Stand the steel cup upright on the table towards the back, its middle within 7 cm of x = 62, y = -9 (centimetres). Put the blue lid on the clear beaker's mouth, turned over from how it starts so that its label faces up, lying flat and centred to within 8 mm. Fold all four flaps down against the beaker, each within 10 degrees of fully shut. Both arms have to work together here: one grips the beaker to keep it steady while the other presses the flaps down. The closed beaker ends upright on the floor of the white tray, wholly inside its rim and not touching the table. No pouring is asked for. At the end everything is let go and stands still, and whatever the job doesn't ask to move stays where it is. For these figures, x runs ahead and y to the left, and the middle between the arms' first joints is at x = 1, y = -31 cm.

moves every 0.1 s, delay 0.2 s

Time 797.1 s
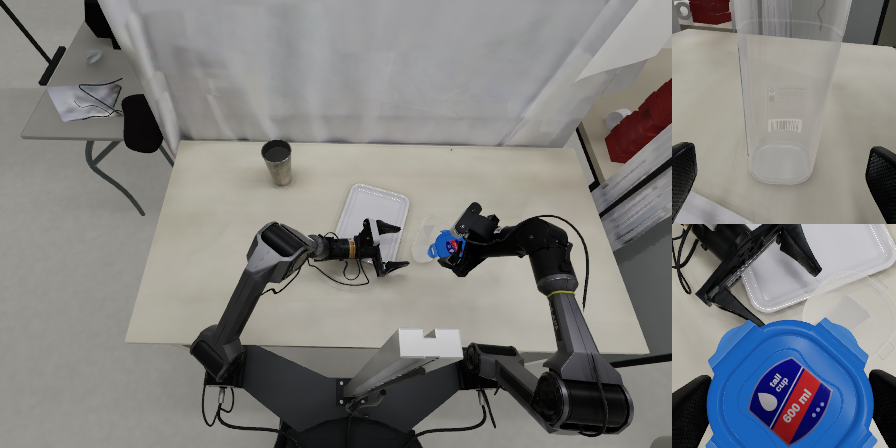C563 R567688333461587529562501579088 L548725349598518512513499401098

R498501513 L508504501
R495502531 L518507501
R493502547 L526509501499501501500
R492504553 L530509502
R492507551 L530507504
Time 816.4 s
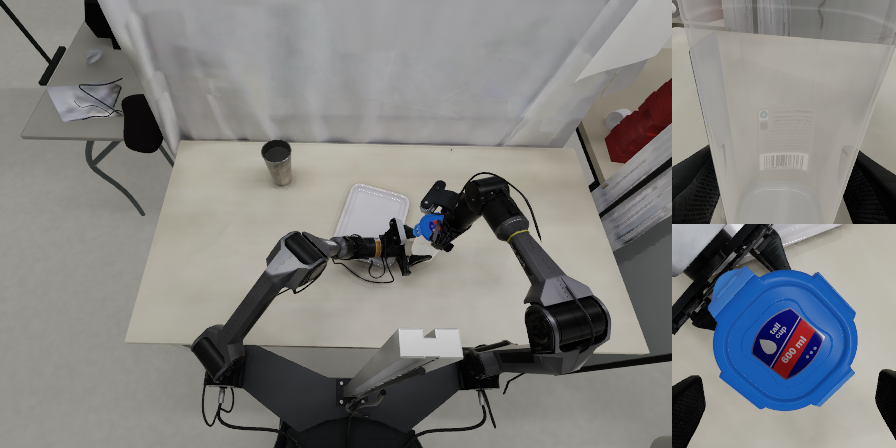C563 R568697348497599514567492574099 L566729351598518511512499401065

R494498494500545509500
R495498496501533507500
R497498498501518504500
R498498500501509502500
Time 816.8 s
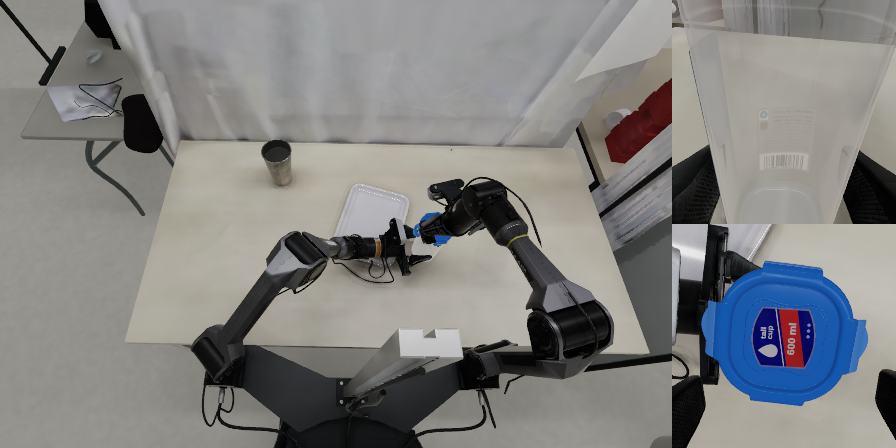C563 R566697346496599514597501523099 L566729351598518511512499401065

R499498500502503501500
R499497500
R499498500
R499498501
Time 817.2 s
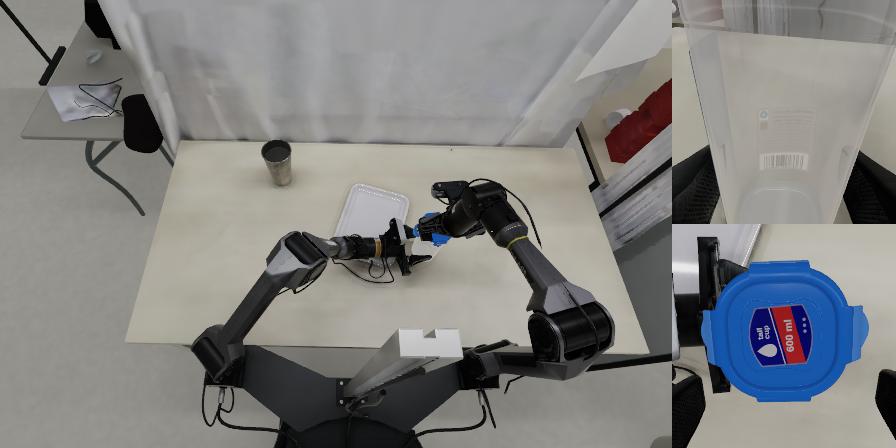C563 R566697346496599514599503511099 L566729351598518511512499401065

R499498501
hold
hold
hold
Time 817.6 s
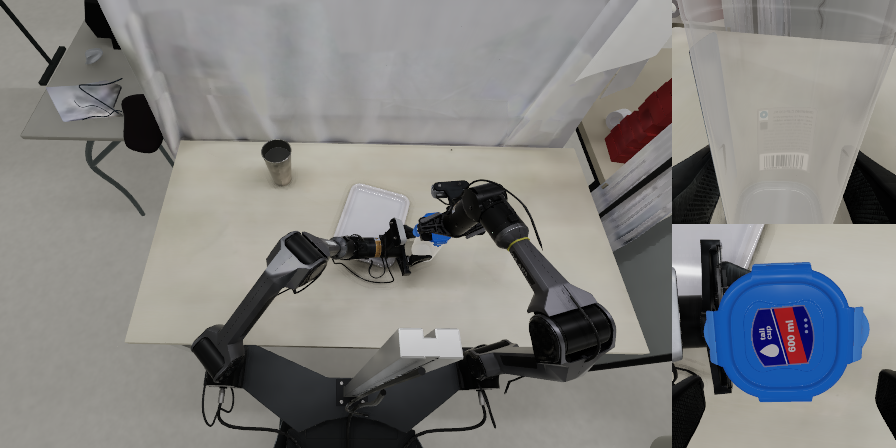C563 R566697346495599515599503512099 L566729351598518511512499401065

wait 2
R499502501499500500500
R498504501498501499500
R497510502495501499500
R497515503493501498500
R498519504492501497500
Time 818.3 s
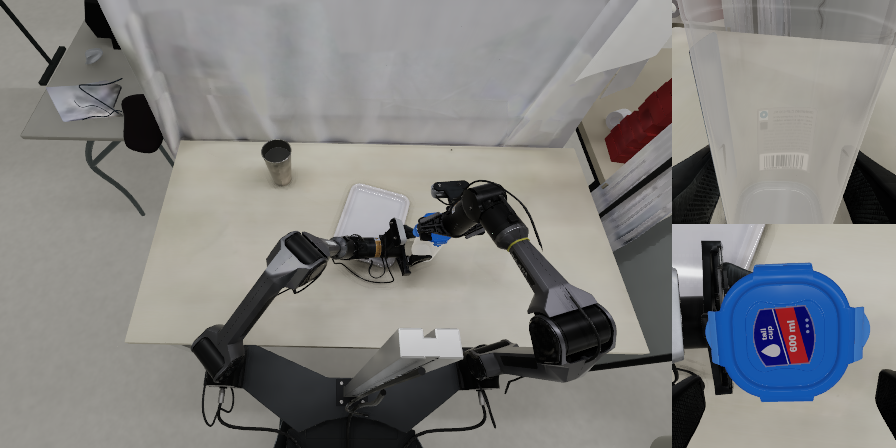C563 R566697346495599515599503511099 L566729351598518511512499401065

R498519503492500497500
R499514502493500497500
R500510501494500498500
R500506501496500499500
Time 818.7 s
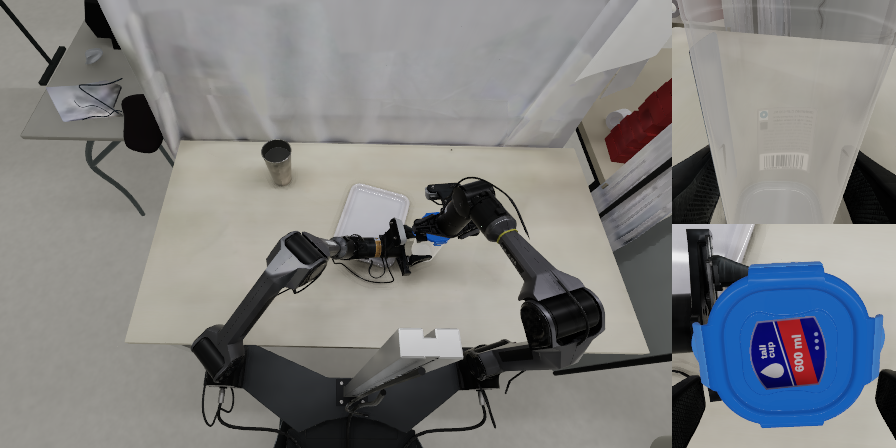C563 R565703347498600508599501511099 L566729351598518511512499401065

R500503500
R500501500498500500480
R500501500498500500480
R500501500498500500490
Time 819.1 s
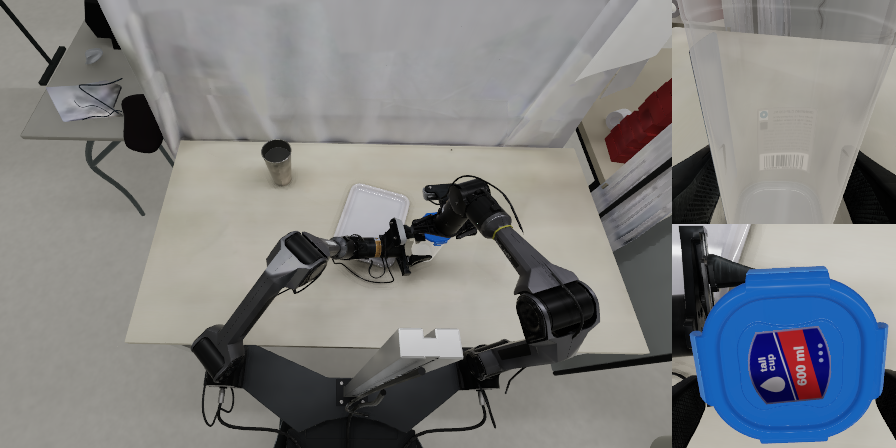C563 R565705347499600506599500511094 L566729351598518511512499401065

R499501500498501500493
R500501500498501500493
R500501500499500500493
R499501500
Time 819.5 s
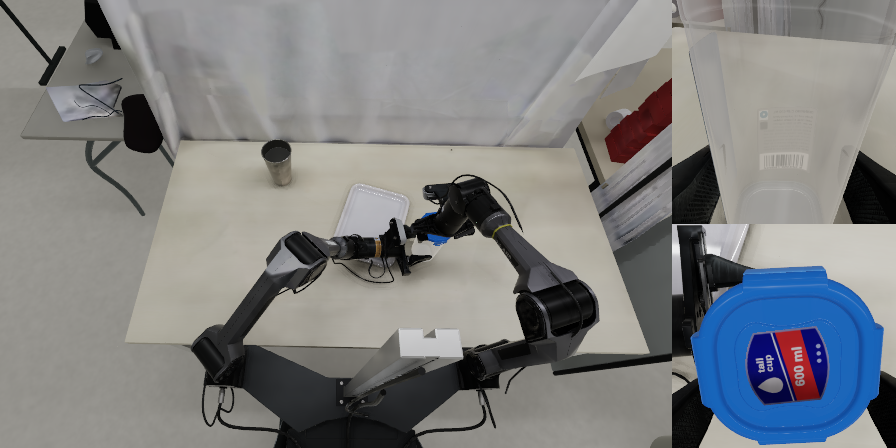C563 R565704347499600505599500511086 L566729351598518511512499401065

R499501499
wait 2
R500501500500500500514
R500500499500500500514
R500500499500500500509
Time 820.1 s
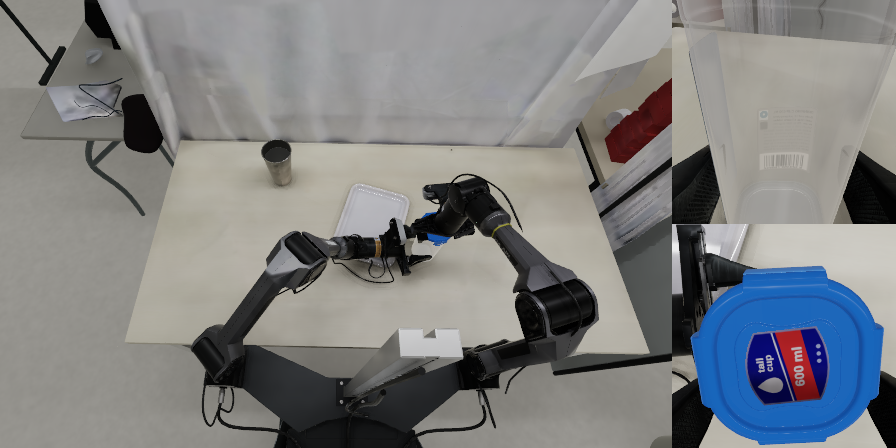C563 R565705347500600505599500511088 L566729351598518511512499401065

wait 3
R500496499501500500500
R500492499503500501500
R502481497507500502500
R504472495512500504500
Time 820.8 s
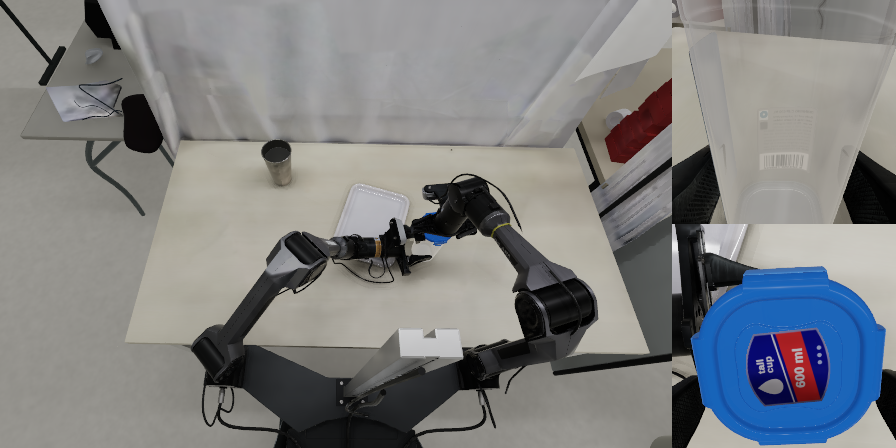C563 R565705347500600505599500511099 L566729351598518511512499401065

R514463490518500504500
R521457485523500504500
R529454483527501503500 L500493500
R532453482529501503500 L500486500
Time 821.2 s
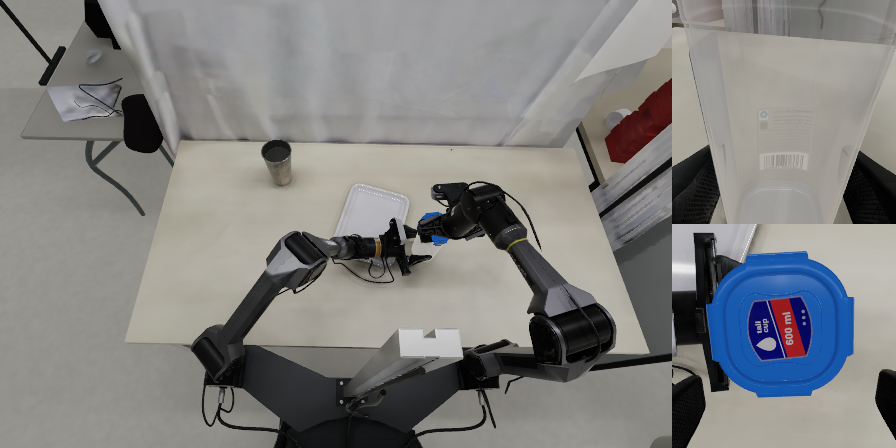C563 R567696344496598517599502510099 L566729351598518511512499401065

R527463487524500501500 L496471503500498500490
R520472492519499501500 L493456506500497499490
R510484497511499500500 L478452520501492498490
R504492501506499500500 L464456532501487497490
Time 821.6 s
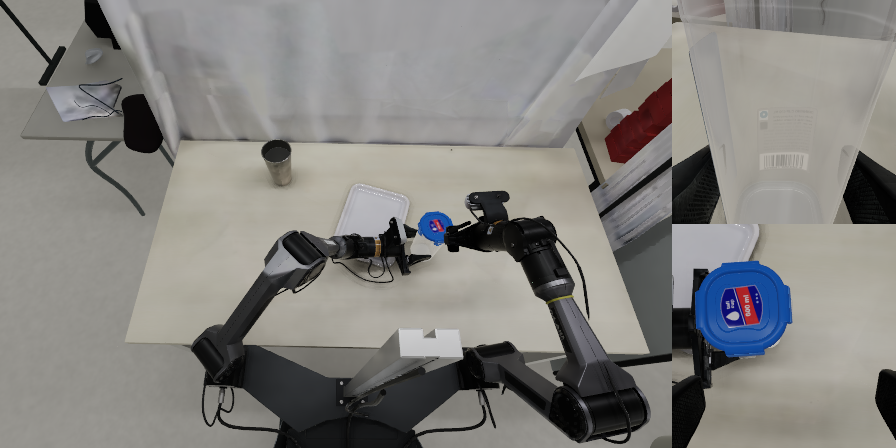C563 R577682338494590544600502510099 L565727351597521512513498401065

R501496503503500500500 L447471545501481498490
R501497503 L437482553501476498490
R501497503 L433491553501475498490
R501497503 L434494549502475497490
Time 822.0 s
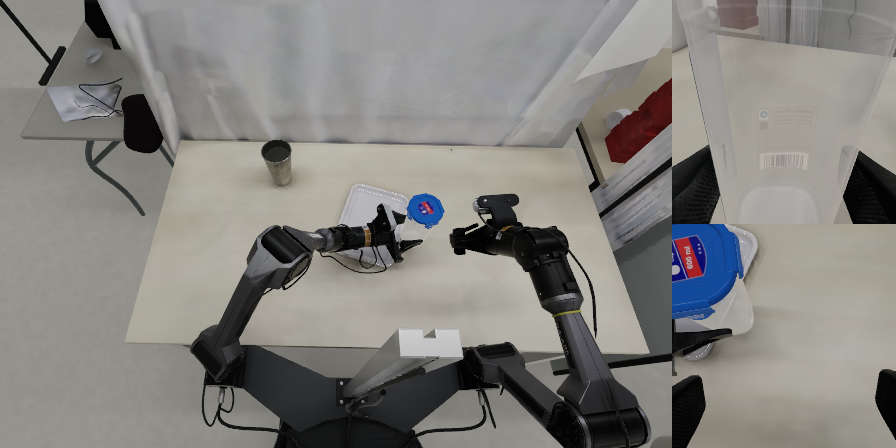C563 R578680337494587548599502511099 L554717360594521525526498404065

R501497502 L449501537503481496490
R501498501 L462506528504486496490
R500498501 L480510517504493496490
L492516508503497496490
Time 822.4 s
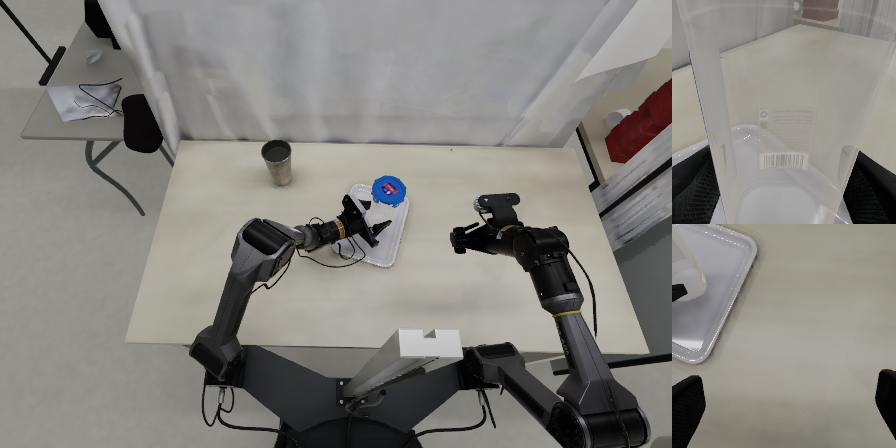C563 R579679337494587549599502510099 L534720374584523548550498414065

L497516503502499497490
L500512503503499497490
L500504504503499496490
L501501504503500496490
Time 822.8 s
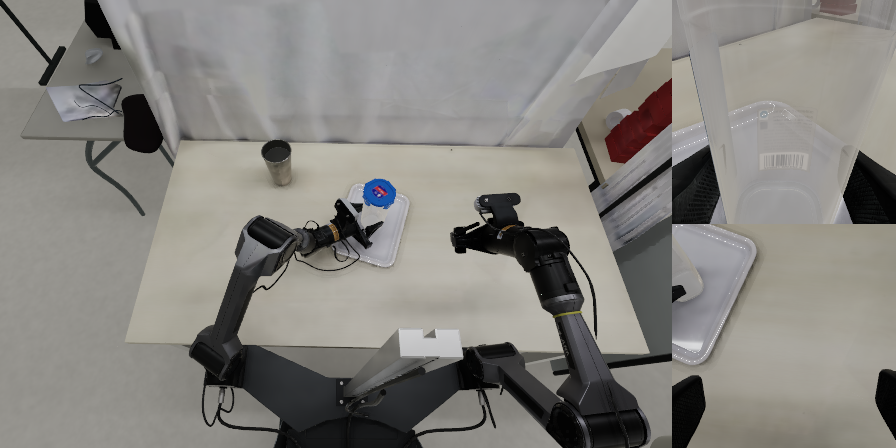C563 R579679337494587550599501510099 L530728376582523552553499416065

L500501503502500497490
L500500503
L499500503
L499500503
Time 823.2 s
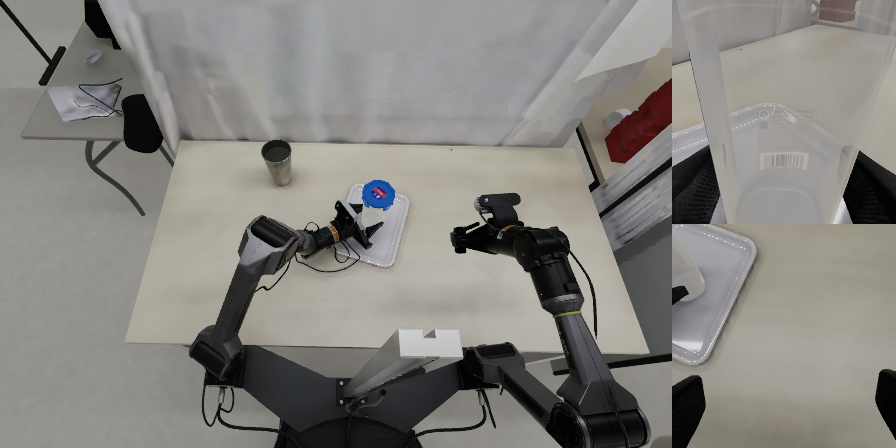C563 R579679337494587550599501510099 L530729376583520552553499415065

L499500503
L500500503
L500500502
hold
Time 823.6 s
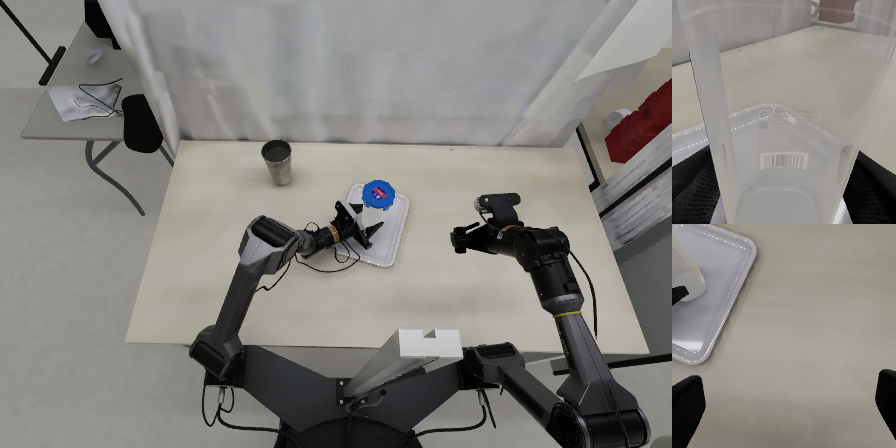C563 R579679337494587550599501510099 L531729376583519552553499415065

hold
hold
L499500501500499500535
L499500501500499500535
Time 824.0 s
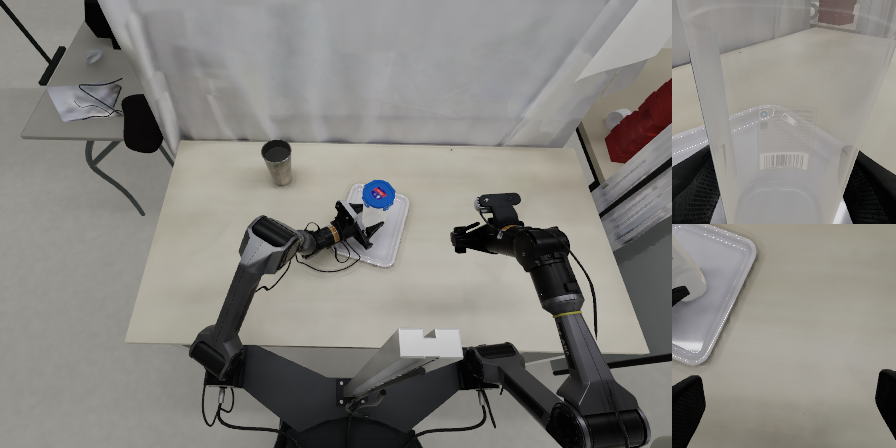C563 R579679337494586550599501510099 L531729377583518552553499415065

L499500501500500500525
L500499500500500500506
hold
hold
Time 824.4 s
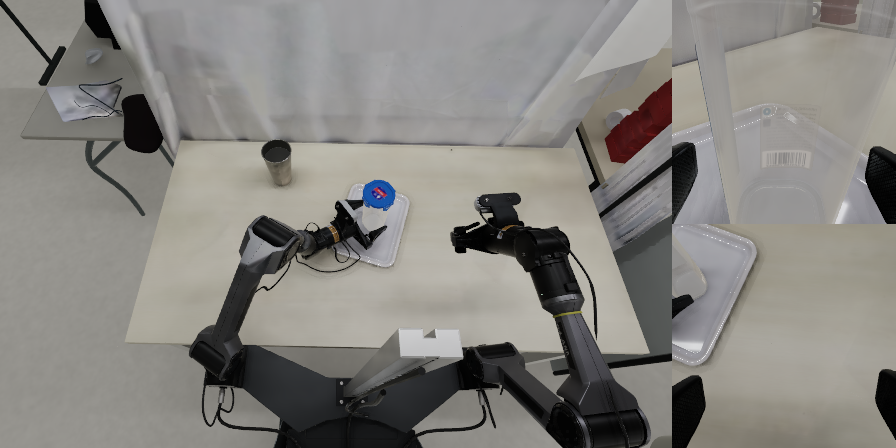C563 R579679337494586550599501510099 L530729377583518553554499416098

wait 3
L496495497
L493492495
L482482488
L474473483
L469466479
L469464478
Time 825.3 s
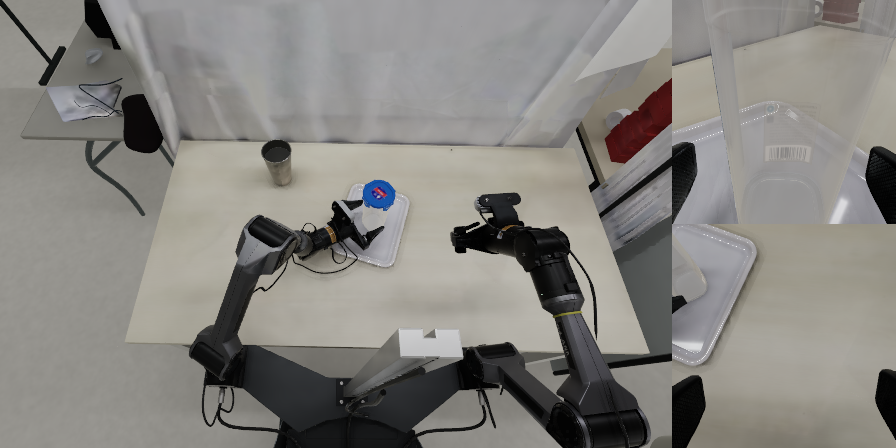C563 R579679337494586550599501510099 L527727375582520553555498416098

L476471481
L483479485
L491488490
L496493494
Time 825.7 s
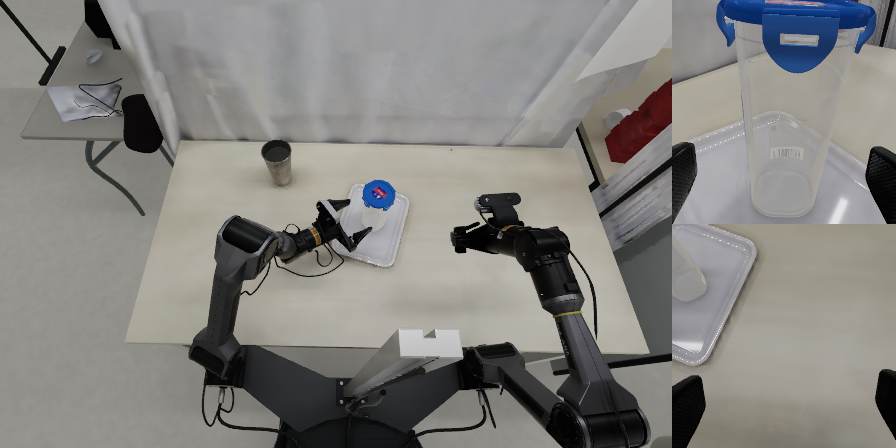C563 R579679337494586550599501510099 L518717370582519553555499416098

L499496496
L500497497
L500497497
L500497497
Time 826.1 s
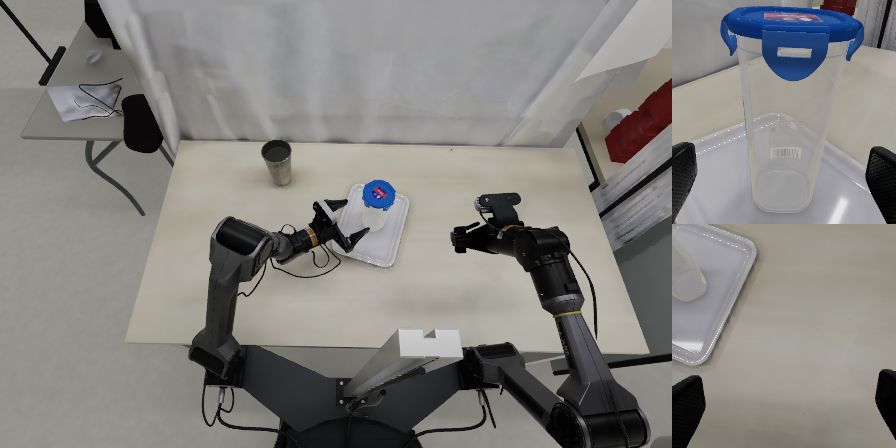C563 R579679337494586550599501510099 L516715369582519553554499416098

L500497498
L500498498
hold
hold
hold
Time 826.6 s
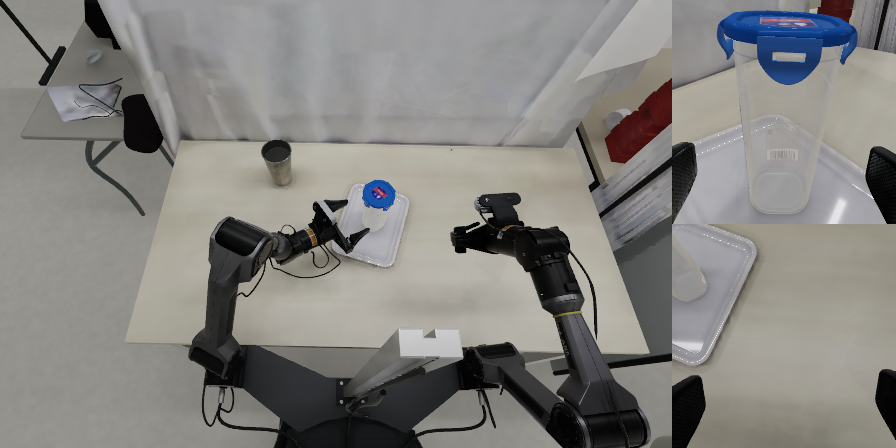C563 R579679337494586550599501510099 L516715368583518553554499416098

hold
hold
hold
hold
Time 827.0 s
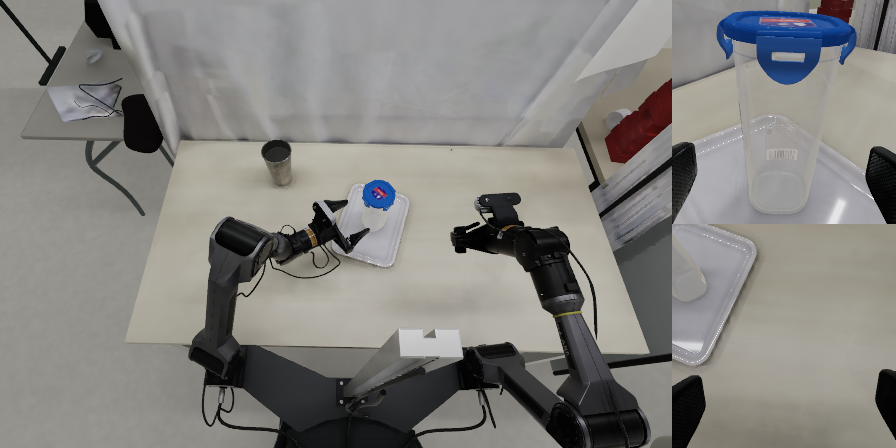C563 R579679337494586550599501510099 L516715368583518553554499416098

hold
hold
hold
hold
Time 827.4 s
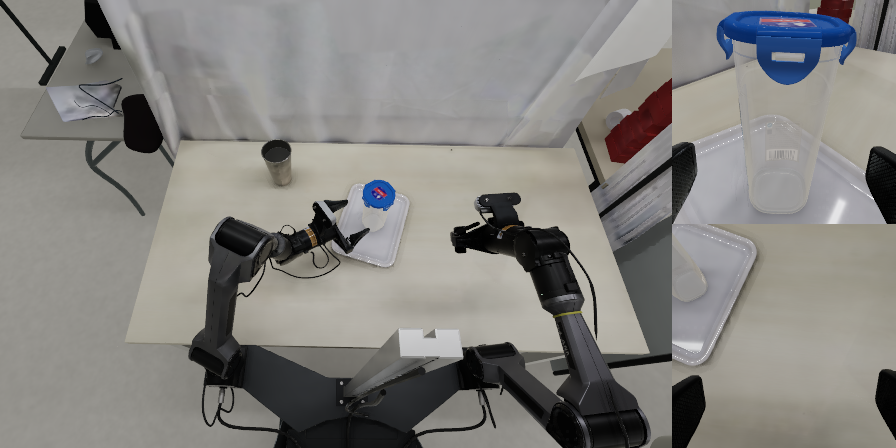C563 R579679337494586550599501510099 L516715368583518553554499416098

hold
hold
hold
hold
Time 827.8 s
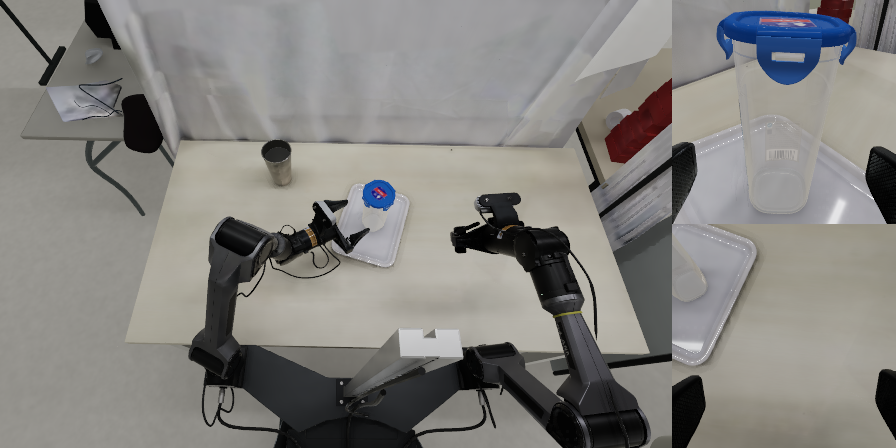C563 R579679337494586550599501510099 L516715368583518553554499416098

done
